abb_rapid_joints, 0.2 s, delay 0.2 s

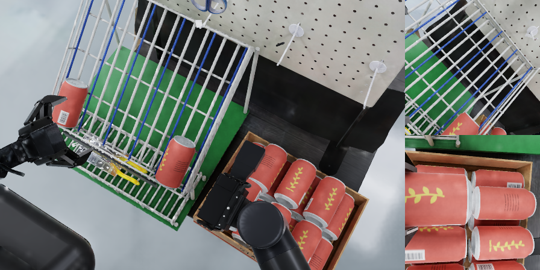R joints -33 -37 60 -104 -119 34 -85, 383 -115 165, 25 -8 -97, -1 -100 8, 64. L joints 21 87 -22 -150 50 27 46, 347 235 302, 85 -15 -51, -43 -76 -49, 107. Camera 140 -177 1111, 35 21 -91, 51 -86 0
T_ROB_R: MoveAbsJ [-33.2,-36.9,59.6,-104.3,-119.3,34.1,-85.2], vmax, fine, tool0;
T_ROB_R: g_MoveTo 63.9;
T_ROB_L: MoveAbsJ [20.8,87.1,-22.1,-149.6,49.9,27.1,45.8], vmax, fine, tool0;
T_ROB_L: g_MoveTo 106.6;

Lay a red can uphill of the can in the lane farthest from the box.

T_ROB_R: MoveAbsJ [-38.8,-44.4,54.9,-112.1,-126.4,46.9,-67.4], vmax, fine, tool0;
T_ROB_R: g_MoveTo 23.6;
T_ROB_L: MoveAbsJ [11.7,77.8,-35.3,-152.5,9.6,39.9,24.7], vmax, fine, tool0;
